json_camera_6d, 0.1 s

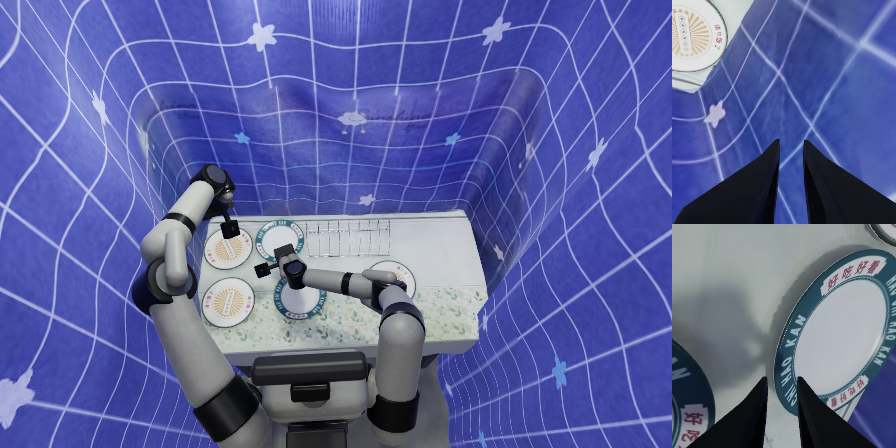R -177 127 1359, -20 6 98, -34 -94 -1, 20. L -373 -22 1062, -62 43 66, -59 30 -75, 16. Camera 1270, 0 -52 -85
{"right": {"position": [-0.177, 0.127, 1.359], "rotation": [-0.917, 0.338, -0.212, -0.344, -0.939, -0.010], "gripper": 0.020}, "left": {"position": [-0.373, -0.022, 1.062], "rotation": [0.516, 0.853, -0.071, -0.591, 0.295, -0.751], "gripper": 0.016}}

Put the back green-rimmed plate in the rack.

{"right": {"position": [-0.171, 0.124, 1.361], "rotation": [-0.915, 0.345, -0.211, -0.349, -0.937, -0.017], "gripper": 0.019}, "left": {"position": [-0.373, -0.022, 1.062], "rotation": [0.516, 0.853, -0.070, -0.591, 0.296, -0.750], "gripper": 0.016}}
